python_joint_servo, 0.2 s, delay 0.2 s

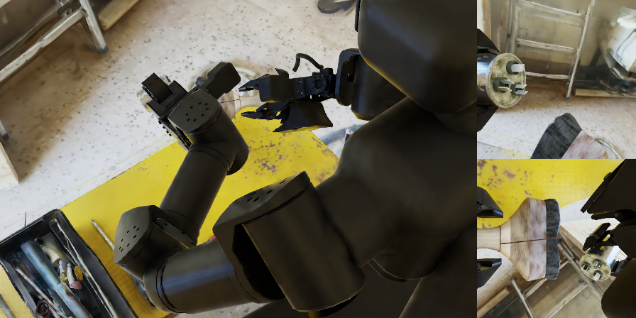R joints -9 -31 43 -106 13 34 15, 493 -71 107, 70 44 -57, 72 -42 56, 45. L joints -33 24 -64 -94 -21 59 -6, 599 89 143, 86 -8 -50, -50 -25 -83, 51. Camera -209 466 1168, 46 -34 -82, -59 -80 0
right.servo_j([-0.155, -0.546, 0.747, -1.857, 0.225, 0.591, 0.267])
right.gripper.move(0.045)
left.servo_j([-0.572, 0.420, -1.116, -1.649, -0.368, 1.023, -0.113])
left.gripper.move(0.051)

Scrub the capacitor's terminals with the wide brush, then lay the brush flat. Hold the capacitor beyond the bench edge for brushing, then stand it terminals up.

right.servo_j([0.101, -0.500, 0.498, -2.015, -0.075, 0.779, 0.287])
right.gripper.move(0.000)
left.servo_j([-0.078, 0.427, -0.661, -1.726, -0.015, 0.494, 0.191])
left.gripper.move(0.009)
